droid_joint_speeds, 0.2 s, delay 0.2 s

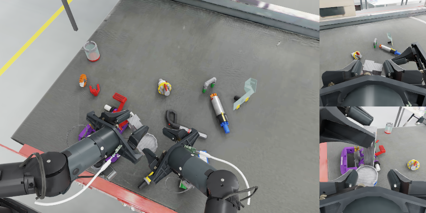R joints 1 84 -55 68 57 73, 332 -115 183, 40 77 -50, 91 -39 12, 55. L joints -55 93 -77 62 40 106, 338 -50 245, 84 -32 -44, -36 -93 -2, 42. Camera 131 -195 760, 46 17 -87, 35 -94 0

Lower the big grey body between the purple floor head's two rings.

[-0.01, 0.00, 0.01, 0.02, -0.01, -0.03, 0.35, 0.00, 0.00, 0.00, 0.00, 0.00, 0.00, 1.00]
